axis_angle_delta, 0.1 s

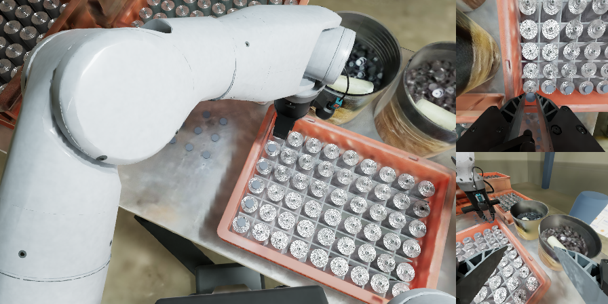R 251 -413 278, 78 28 -56, 35 -94 1, 78. L 383 -129 144, 0 0 -100, -89 46 0, 17. Camera 102 7 793, 33 -2 -95, -8 -100 0

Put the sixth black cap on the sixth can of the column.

left position: -0.1 0.1 -1.4; rotation: 0.41 0.79 0.45 0.1; gripper: 0.9
